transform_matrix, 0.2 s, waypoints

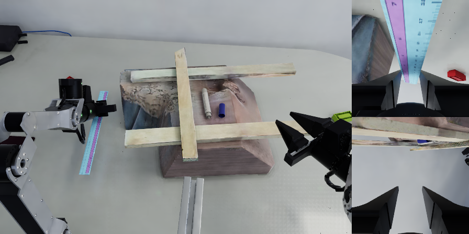R 294 -208 277, 79 60 -14, -61 79 0, 43. L 439 312 89, 73 -6 -68, -8 98 -17, 29. Camera -113 4 777, 61 6 -79, 10 -99 0
right matrix: -0.112 -0.607 0.787 0.294 -0.081 0.795 0.602 -0.208 -0.990 0.004 -0.138 0.277; gripper: 0.043
left matrix: -0.683 -0.075 0.726 0.439 -0.172 0.983 -0.060 0.312 -0.710 -0.166 -0.685 0.089; gripper: 0.029

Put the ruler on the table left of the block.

right matrix: -0.113 -0.607 0.786 0.294 -0.081 0.794 0.602 -0.207 -0.990 0.004 -0.138 0.277
left matrix: -0.697 -0.074 0.714 0.435 -0.174 0.983 -0.067 0.313 -0.696 -0.171 -0.697 0.064; gripper: 0.023
